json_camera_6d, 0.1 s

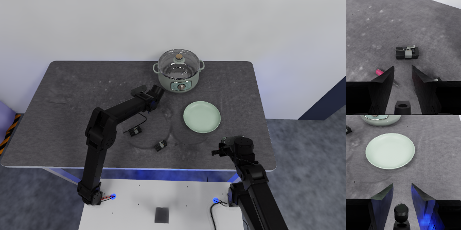R 235 119 861, -11 -32 94, 99 -13 7, 31. L -172 -86 1055, -40 -21 89, 85 -45 27, 31. Camera 926, -1 -52 -86
{"right": {"position": [0.235, 0.119, 0.861], "rotation": [-0.099, -0.939, -0.330, 0.989, -0.128, 0.068], "gripper": 0.031}, "left": {"position": [-0.172, -0.086, 1.055], "rotation": [-0.348, -0.868, -0.355, 0.849, -0.452, 0.274], "gripper": 0.031}}

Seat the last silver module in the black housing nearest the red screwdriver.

{"right": {"position": [0.235, 0.119, 0.861], "rotation": [-0.099, -0.939, -0.329, 0.989, -0.128, 0.068], "gripper": 0.032}, "left": {"position": [-0.177, -0.085, 1.041], "rotation": [-0.352, -0.863, -0.363, 0.843, -0.460, 0.278], "gripper": 0.032}}
